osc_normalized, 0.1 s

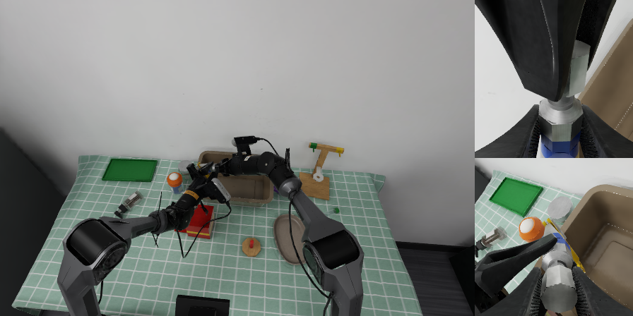R 458 29 218, 40 67 -63, 56 -72 -41, 25. L 473 64 186, 94 -32 -12, -28 -54 -79, 28. Camera -58 -51 872, 65 4 -76, 7 -100 1

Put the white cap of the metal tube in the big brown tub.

[0.000, 0.000, 0.000, 0.003, 0.003, -0.006, 1.00, 0.002, 0.001, 0.000, 0.000, 0.000, 0.000, 1.00]
